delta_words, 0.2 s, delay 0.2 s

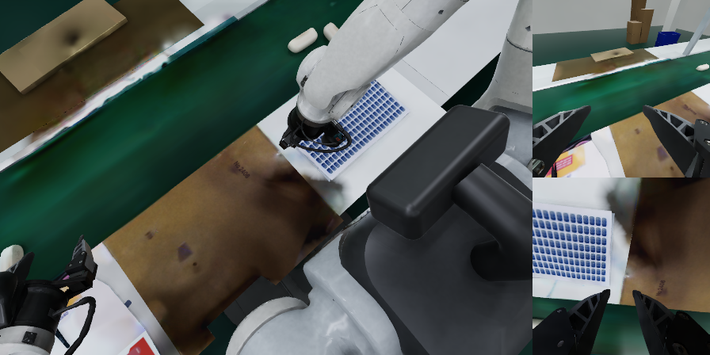R 75 627 329, -11 99 12, -69 1 -72, 37. L -353 508 43, -26 57 78, 95 0 31, 82. Camera 752, 1 94 33, 100 -1 0

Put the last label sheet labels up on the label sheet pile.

R left 32 up 34 tipleft 1 open 1
